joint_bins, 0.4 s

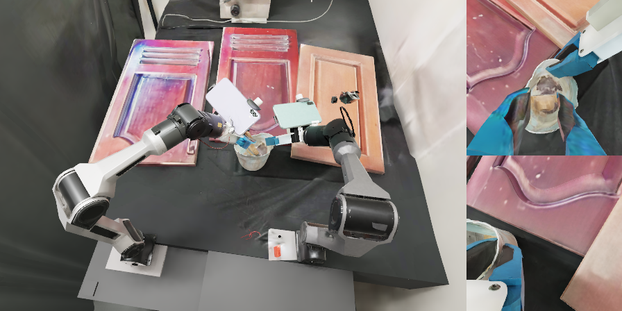R joints -5 76 -45 45 46 85, 329 -163 91, 46 42 -78, 34 -90 -28, 7. L joints -45 89 -80 0 48 141, 301 -87 170, 37 -51 -78, -81 -59 1, 24. Camera -160 -35 883, 48 0 -88, -1 -100 -1

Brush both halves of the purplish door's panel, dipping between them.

128 128 128 128 128 128 9 128 128 128 128 128 128 0
